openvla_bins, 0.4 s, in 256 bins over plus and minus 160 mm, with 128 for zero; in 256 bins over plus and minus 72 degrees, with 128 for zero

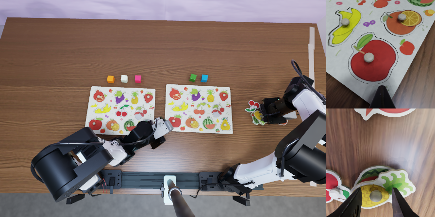R 424 32 793, 0 28 96, 7 96 -28, 30. L 13 85 785, 70 -22 68, 50 83 -24, 0. Camera 795, 1 -29 -96

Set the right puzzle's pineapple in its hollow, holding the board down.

128 128 128 128 128 128 72 129 128 128 127 129 128 0
